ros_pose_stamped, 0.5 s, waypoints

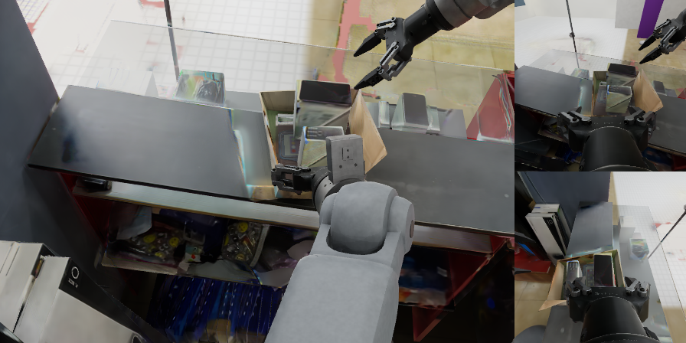R 547 -223 206, 53 35 -77, 56 -83 1, 87. L 499 -13 178, 58 -53 -62, -67 -74 0, 102. Camera 252 420 830, 37 -45 -81, -77 -64 0
right_pose: {position: {x: 0.5468, y: -0.2233, z: 0.2060}, orientation: {x: -0.900, y: -0.275, z: -0.324, w: 0.094}}
right_gripper: {position: 0.0871}
left_pose: {position: {x: 0.4987, y: -0.0128, z: 0.1779}, orientation: {x: 0.839, y: -0.326, z: 0.408, w: 0.156}}
left_gripper: {position: 0.1018}

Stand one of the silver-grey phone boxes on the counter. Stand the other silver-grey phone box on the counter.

right_pose: {position: {x: 0.5562, y: -0.2180, z: 0.2044}, orientation: {x: -0.905, y: -0.279, z: -0.306, w: 0.095}}
right_gripper: {position: 0.0839}
left_pose: {position: {x: 0.4847, y: -0.0639, z: 0.1805}, orientation: {x: 0.832, y: -0.340, z: 0.405, w: 0.167}}
